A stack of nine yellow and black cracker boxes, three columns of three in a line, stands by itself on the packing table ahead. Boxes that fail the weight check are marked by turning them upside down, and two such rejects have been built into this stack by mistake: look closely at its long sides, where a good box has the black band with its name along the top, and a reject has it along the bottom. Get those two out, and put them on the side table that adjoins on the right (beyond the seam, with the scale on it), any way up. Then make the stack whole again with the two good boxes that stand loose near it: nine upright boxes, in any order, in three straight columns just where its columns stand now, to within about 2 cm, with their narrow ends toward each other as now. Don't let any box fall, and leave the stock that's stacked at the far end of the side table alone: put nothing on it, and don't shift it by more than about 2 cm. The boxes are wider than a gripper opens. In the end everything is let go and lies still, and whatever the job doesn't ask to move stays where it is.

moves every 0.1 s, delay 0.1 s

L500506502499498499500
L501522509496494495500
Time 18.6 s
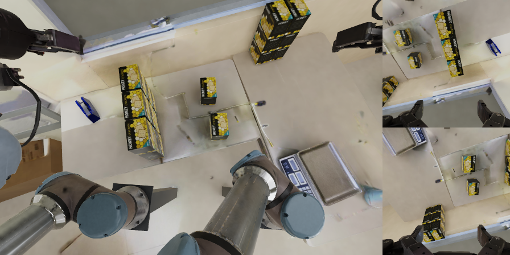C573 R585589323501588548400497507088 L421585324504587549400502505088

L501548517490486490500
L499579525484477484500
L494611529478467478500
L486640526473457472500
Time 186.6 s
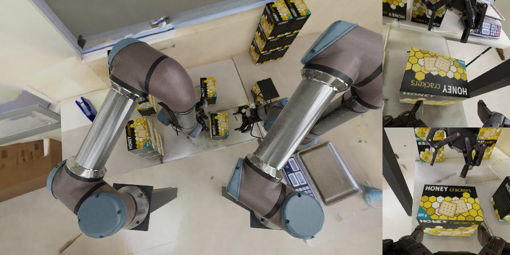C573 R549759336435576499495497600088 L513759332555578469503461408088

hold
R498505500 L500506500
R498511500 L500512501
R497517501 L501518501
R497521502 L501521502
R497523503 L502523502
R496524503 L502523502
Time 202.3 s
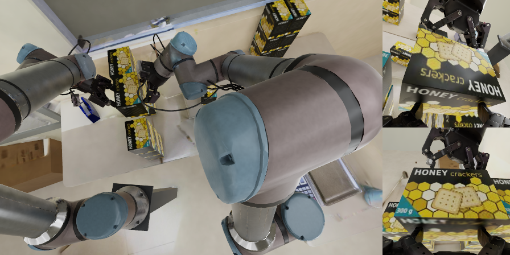C573 R438674342436576489479497598088 L416674335568571483518460410088

R474511503 L485509508
R476512503 L487511507
R478514503 L489513507501499498500
R479516502 L491515507
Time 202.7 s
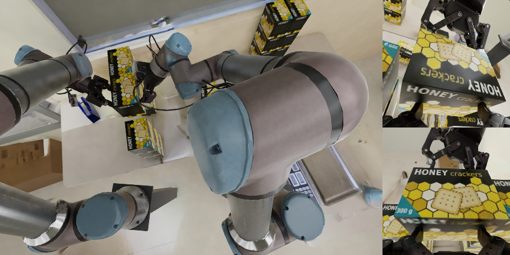C573 R434676344436576489479497598088 L412676336569570484519461410088

R480519502 L491517507
R483516501 L494515506
R485517501 L496516506
R485518501 L497518506
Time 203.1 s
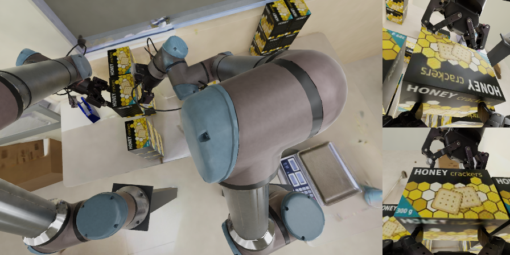C573 R432680345436576489479497598088 L409680337570570484519461410088

R487520501 L498520505501500498500
R488521500 L499521505
R488520500 L499520505
R488521500 L500520505
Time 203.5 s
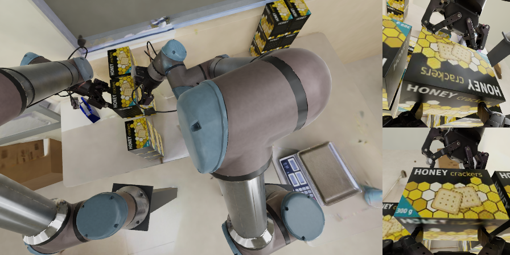C573 R430685345436576489479497598088 L408685338570569484519461410088

R490521499 L501520504
R491521499 L502521504
R492522499 L503522503
R492523499 L503522503
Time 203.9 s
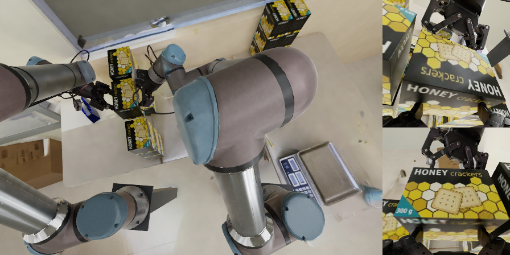C573 R429691346436576489479497598088 L407690339571569484519461410088

R492524498 L503523503501499499500
R493524498 L504523502
R493520498 L504519502
R493520498 L504519502
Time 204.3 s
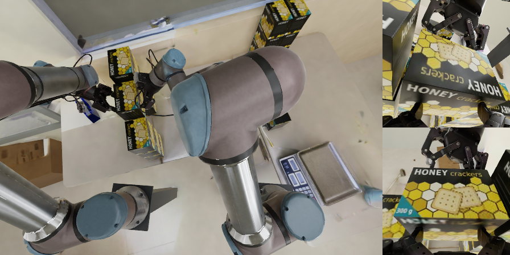C573 R429696346436576489479497598088 L407696339571569485519461410088

R493520498 L504520502
R494521497 L505521502500500498500
R495522497 L505522502
R495523497 L505523502
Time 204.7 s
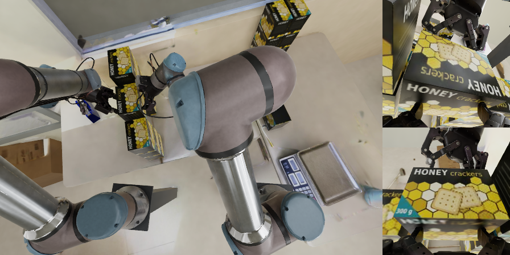C573 R429702346436576489479497598088 L407701339571569485519461410088

R494523498 L505523502
R494523498 L505523503
R495523498 L505522503
R495517498 L505517502
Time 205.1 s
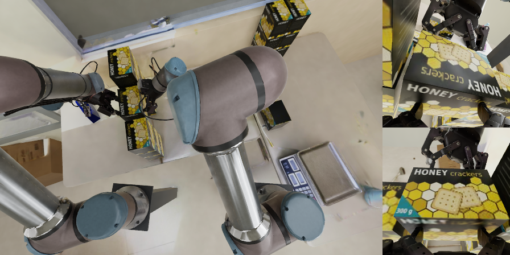C573 R429708346436576489479497598088 L407707339571568485519460410088

R495517498 L506517503
R495518498 L505517503
R495520498 L506519503
R495521498 L506521502501500498500
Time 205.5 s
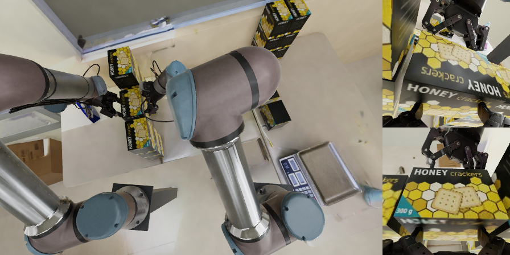C573 R429713346436576489479497598088 L407712339571568485519460410088

R496522498 L506522502
R496523498 L506522502
R495523498 L506523503
R495523498 L506523503
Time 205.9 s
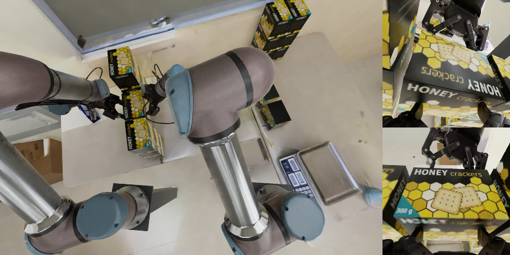C573 R429718346436576489479497598088 L407718339572568485519460410088

R495518498 L505517503
R495518498 L506517503
R495518498 L505518503
R495520498 L505520503
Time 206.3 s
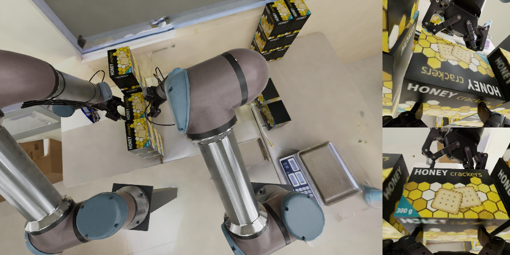C573 R430723346436576489479497598088 L408723339572567485519460410088

R495522498 L506521502
R495523498 L506522502
R496523498 L506522502
R496523498 L506523503
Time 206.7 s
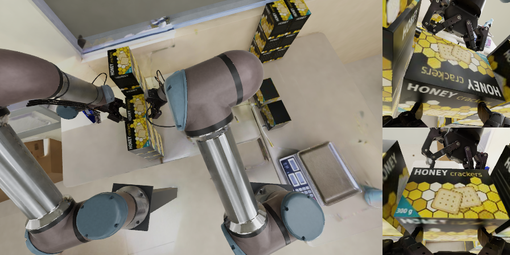C573 R430729346436576489479497598088 L408729338572568485519460410088

R495521498 L505521503
R495522498 L505521503501500498500
R495522498 L505521503
R495522498 L505522503
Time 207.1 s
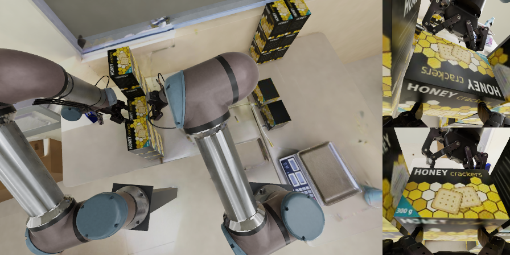C573 R430735345436576489479497598088 L408734339572568485519460410088

R495523498 L505522503
R494523499 L505522503
R494524499 L504523503
R494524498 L504523503
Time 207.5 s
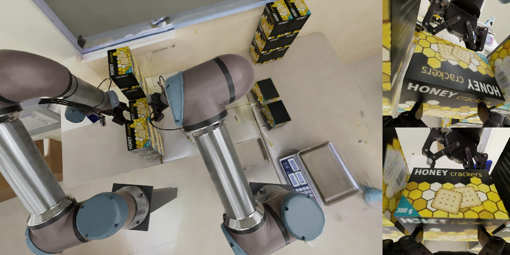C573 R430740346436576489479497598088 L408740339573567486518461410088

R494523498 L505522502
R494522498500500501500 L505522502
R494523498 L505522502
R494523498 L505523502
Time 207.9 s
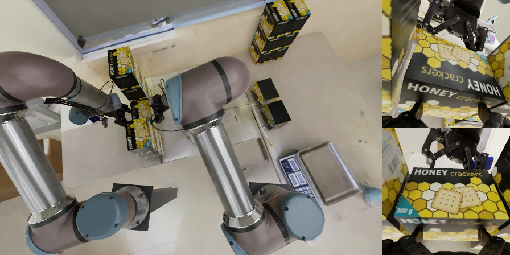C573 R430746346436576489479497598088 L408746339573567486518461410088

R494523498 L505523502
R495523498 L505523502
R494523499 L505523503501501498500
R494523499 L504523503
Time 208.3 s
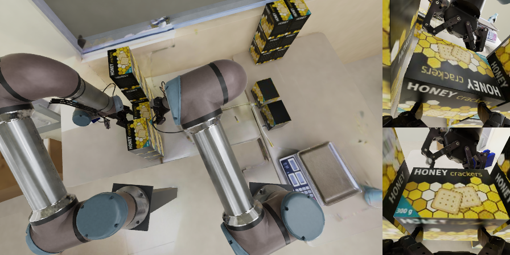C573 R430752345436576489480497598088 L408752339573567486518461410088

R494522499 L504522503
R494522499 L504522503
R494522499 L504522502
R493523499 L504523503
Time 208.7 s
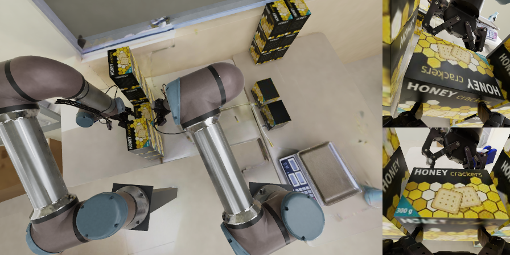C573 R431758345436576489480497598088 L409758339574566485517461410088

R493523499 L504523502
R493523498 L504523502
R494522498 L504522502
R493520498 L504520502
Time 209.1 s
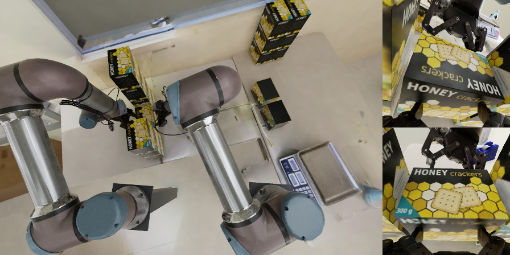C573 R431764345436576489480497598088 L409763339574566486517461410088

R493519499 L504518502
R493517498 L504516502
R494514498 L504514502
R493512498 L504512502
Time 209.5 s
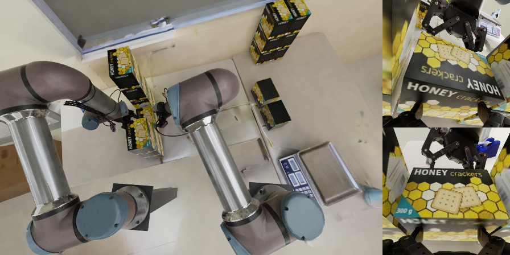C573 R431769345436576489480497598088 L409768339574566486517461410088

R493511499 L504511503
R493510499 L504510502
R494509498 L504509502
R494509498 L504508502500500498500
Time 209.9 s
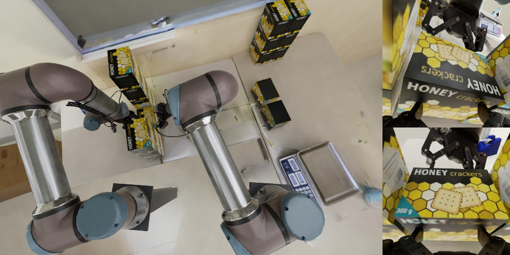C573 R430772346436576489480497598088 L409772339574566486517461410088

R493508499 L504507502
R494507499 L504507502
R494505498 L504505502
R494505498 L505504501
